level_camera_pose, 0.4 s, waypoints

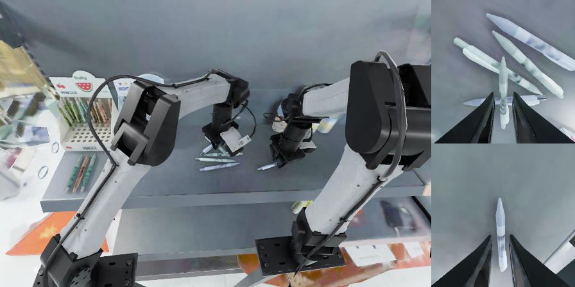R 243 561 390, -2 100 1, 36 2 -93, 27. L 39 545 445, -1 100 1, -76 0 -65, 27. Camera 565, 4 77 63, 100 -5 0
R561640348498600501536502407027 L510636361499600501424500435027

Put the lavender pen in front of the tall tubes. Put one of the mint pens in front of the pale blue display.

R561641348497600501537502407028 L510637361499600501424500435028
